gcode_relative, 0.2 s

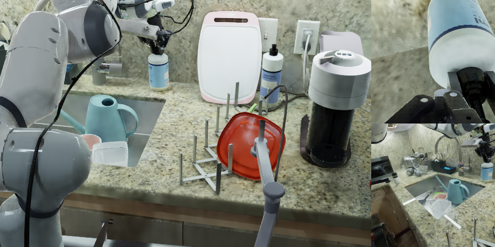R 867 -119 300, 32 -13 -94, 36 93 -1, 27. Camera -642 -347 965, 84 8 -53, 9 -100 0

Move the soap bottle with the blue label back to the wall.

G91 G1 X-0.5 Y2.4 Z0.0 A0.6 B0.4 C0.4 S60.5
